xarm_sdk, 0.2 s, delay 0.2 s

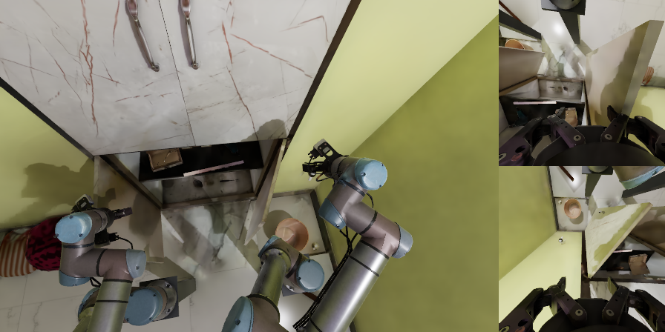R 380 -366 613, 49 1 -87, -2 100 0, 87. L 340 413 419, 34 4 -94, -12 99 0, 88. Camera 75 6 1399, 38 -14 -92, -16 -98 9
right.set_servo_cartesian([379.7, -365.6, 613.1, -179.7, 29.4, -178.6])
right.set_gripper_position(849)
left.set_servo_cartesian([339.9, 413.2, 418.6, 179.9, 20.0, -173.2])
left.set_gripper_position(849)

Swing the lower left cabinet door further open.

left.set_servo_cartesian([335.1, 429.5, 418.6, 179.9, 19.9, -175.3])
left.set_gripper_position(850)
